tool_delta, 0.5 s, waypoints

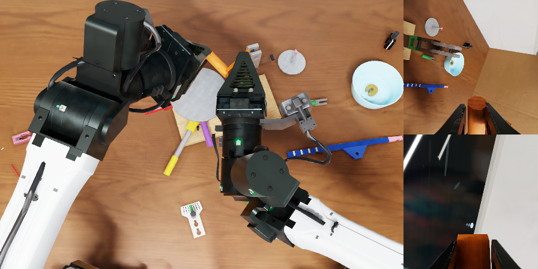R 62 528 299, 4 -17 99, 19 97 16, 24. L 0 529 314, 65 51 56, 38 -86 34, 14. Camera 898, 0 94 33, 100 0 0

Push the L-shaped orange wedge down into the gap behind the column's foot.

R500501499500500499526 L500500500499500499486
